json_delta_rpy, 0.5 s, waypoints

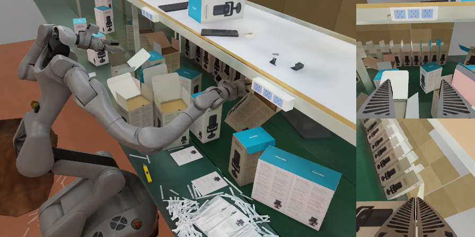R 798 -246 337, 90 38 -20, 36 -42 83, 4. L 334 320 408, 93 -1 -37, -2 -100 -3, 119. Base. Camera -162 -1315 1078, 38 73 -56, 89 -47 0

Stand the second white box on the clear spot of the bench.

{"right": {"position": {"x": -48.0, "y": -47.8, "z": -6.5}, "rotation": {"roll": -8.0, "pitch": -7.3, "yaw": 5.7}, "grip": 0.00}, "base": {"forward": -0.2, "left": -0.1, "turn_left": 0.0}}
